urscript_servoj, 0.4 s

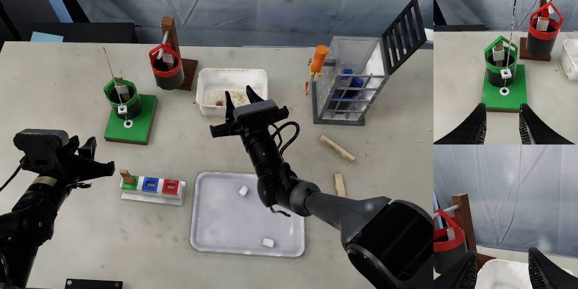R joints 44 113 -55 30 -53 -14, 435 -2 200, 94 34 -4, 34 -94 -3, 41. L joints 2 54 -32 -20 16 22, 295 295 228, 87 -3 -50, -4 -100 0, 27. Camera -3 4 850, 44 5 -90, 5 -100 -3
servoj([0.7719, 1.9689, -0.9671, 0.5279, -0.9289, -0.2403]) # right
rq_move(150) # right
servoj([0.0395, 0.9355, -0.5507, -0.3549, 0.2762, 0.3926]) # left
rq_move(186) # left

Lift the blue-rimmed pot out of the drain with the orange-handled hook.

servoj([0.5849, 1.7475, -0.8441, 0.7417, -0.7951, -0.4475]) # right
rq_move(148) # right
rq_move(183) # left
